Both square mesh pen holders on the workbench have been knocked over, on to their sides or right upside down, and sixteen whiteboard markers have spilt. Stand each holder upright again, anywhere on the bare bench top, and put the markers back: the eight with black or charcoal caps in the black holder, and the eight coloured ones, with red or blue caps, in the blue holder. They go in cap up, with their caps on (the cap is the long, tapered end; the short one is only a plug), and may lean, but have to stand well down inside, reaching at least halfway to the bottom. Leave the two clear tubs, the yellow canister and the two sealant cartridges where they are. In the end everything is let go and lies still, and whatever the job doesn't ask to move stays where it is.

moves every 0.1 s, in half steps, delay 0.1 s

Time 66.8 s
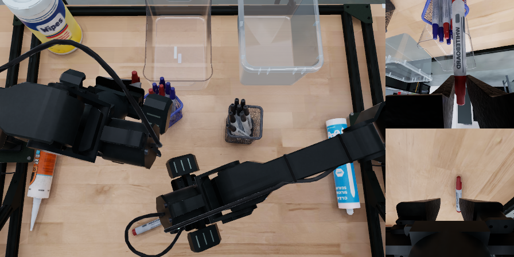C577 R492675246460591488531501405033 L472632302524570567405505530014

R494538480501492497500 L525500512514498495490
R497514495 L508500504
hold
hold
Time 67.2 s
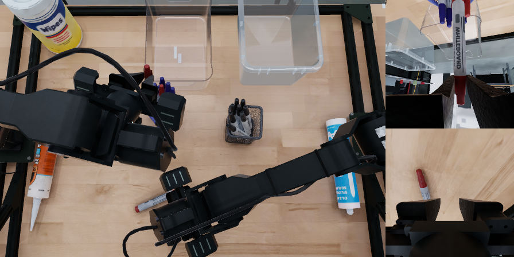C577 R490684239464592485539500408033 L478631305527560575405504530014

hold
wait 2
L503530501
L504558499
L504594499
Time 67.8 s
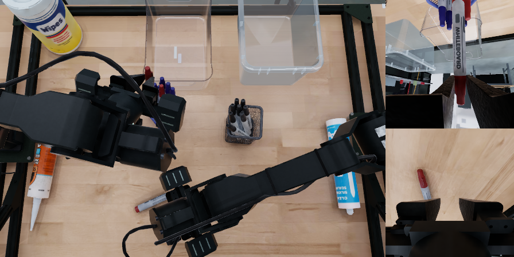C577 R490684240464592485538500408033 L478634305527560575405505530014

L503612501
L503602501
L503580501
L503558501
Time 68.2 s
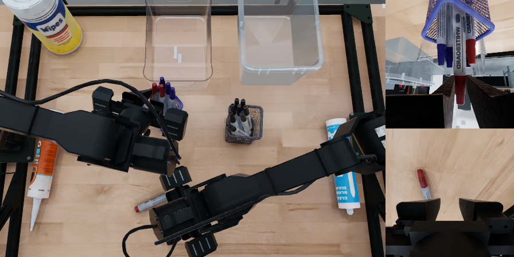C577 R490684240464592485538500408033 L479654305527560575405505530014

L500548500
L500524500500500500514
L498510501500500500510
R508492504 L499490498500500500507
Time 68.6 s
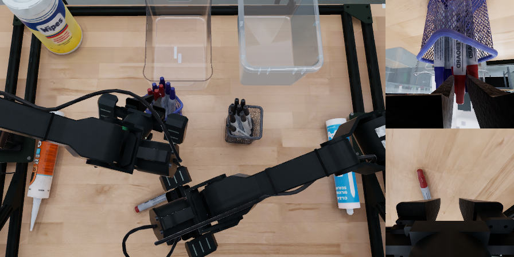C577 R490684240464592485539500408033 L479662305527560575405505530019

R517486507 L495476496
R544488525 L482450491486494487500
R565498540 L469436487472490478500
R549500561502496499500 L450444481447478459500
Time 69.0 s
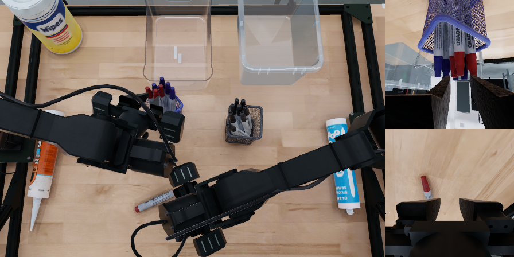C577 R496682243464592485539500408033 L476655304528563573404511527023

R526498572502494499500 L435458477425472445500
R471496549 L428466467415468440507
R429500517500496500500 L427466458413468441507
R432506496 L426466446412472447505
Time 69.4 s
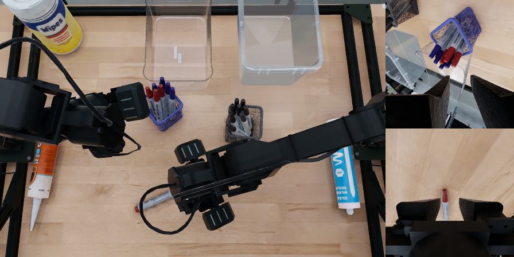C577 R496681254465592484541500409033 L464646298542580543414550492027

R459518497 L425466440407474450500
R484518499 L435470441419484461500
R496508498 L445476448432488469500
L471488472464494483500
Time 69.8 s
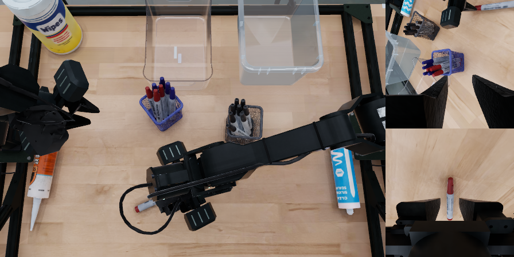C577 R489684253465592484542500409033 L450640287563577505437555445029

L490496490489498495500
hold
hold
hold
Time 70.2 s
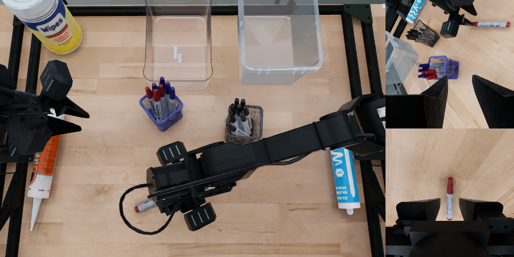C577 R489684253465592484542500409033 L448638284567575500441552438029

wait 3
R502520499
R499536498
R499540498
R500532500
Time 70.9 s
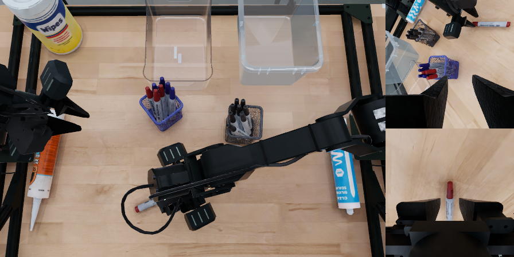C577 R489688253465592484542500409033 L448638284567575500441552438029

R498516501501502502467
R501508502500502500467
R499502503500502500480
R501500502500500500489
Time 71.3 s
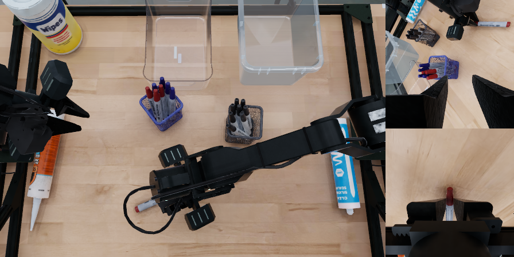C577 R489691253465592484542500409012 L448638284567575500441552438029

R501482502500500500489
R501466502500500500489
R495422513511492505490
R492388523518486509490
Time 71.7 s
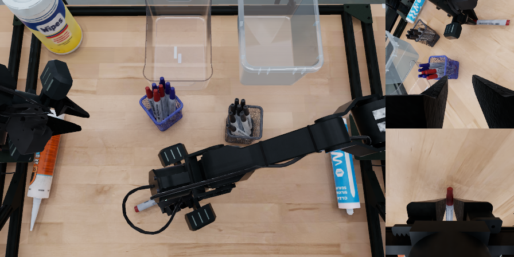C577 R489686253465592484542501409012 L448638284567575500441552438029

R479382551543466516490
R469394575565450520490
R471408591579444516490
R475412593580446510490
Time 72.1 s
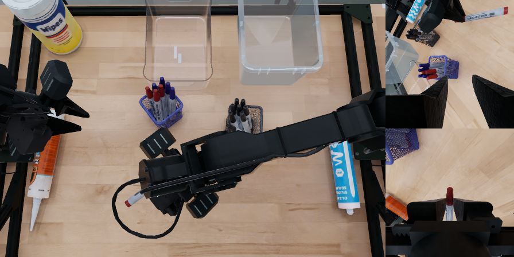C577 R484665264457590503563532430012 L448638284567575500441552438029

R482414593583446501490
R487418594586448494490
R495418594586452484490
R499420590587456478490
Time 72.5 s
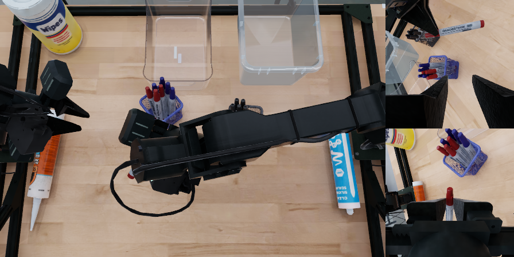C577 R480648282450580533581556486012 L448638284567575500441552438029

R507422588587460471490
R514428587587464464490
R516448572571474465490
R516472555554482470490
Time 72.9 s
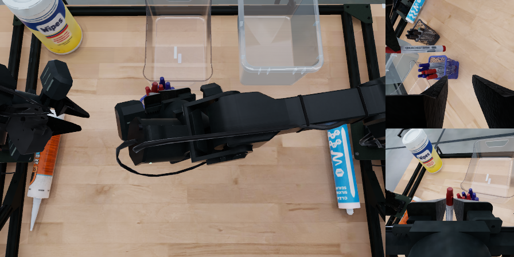C577 R481633299452563561587530538012 L448638284567575500441552438029

R509492528527492483490
R504498509508498494490
hold
hold
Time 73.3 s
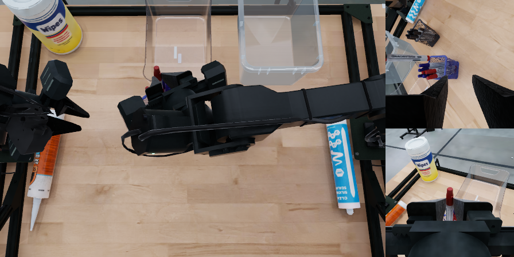C577 R483631305454557568587513548012 L448638284567575500441552438029

hold
hold
R499528498
R497558499
R494594499
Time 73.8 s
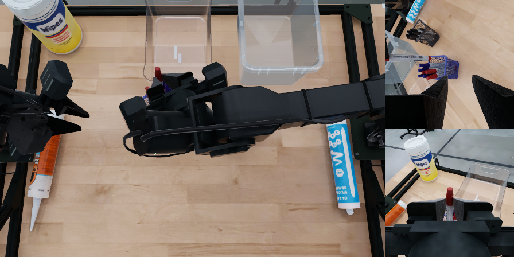C577 R483635305454557568587514547012 L448638284566575500441552438029

R496610501
R497600499
R497582499
R497558499
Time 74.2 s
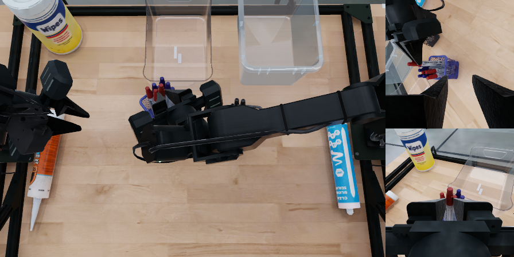C577 R482653305454557568587514547012 L448638284566575500441552438029

R499548498
R500524500502500499514
R500510500501500502511
R505488497500500500509
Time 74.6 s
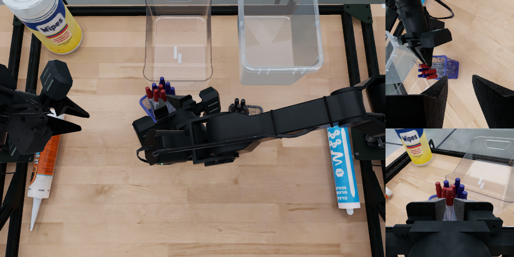C577 R482662305454557568587514547018 L448638284566575500441552438029

R509474496
R528442495494496502508
R550420495488492501508
R586414491475486503525
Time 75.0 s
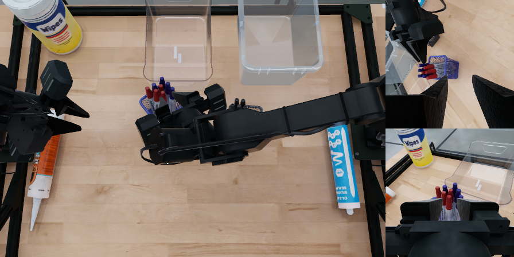C577 R486654304452558566586515548027 L448638284566575500441552438029

R614420489465482502521
R632438484462478505532
R638452477462476505522
R643472471465476505523
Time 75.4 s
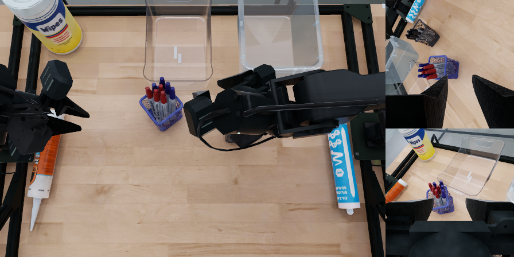C577 R509638301444570545580530553062 L448638284566575500441552438029

R646484465465476505513
R644504458465476505507
R643516454463474506500
R618522457470478506500
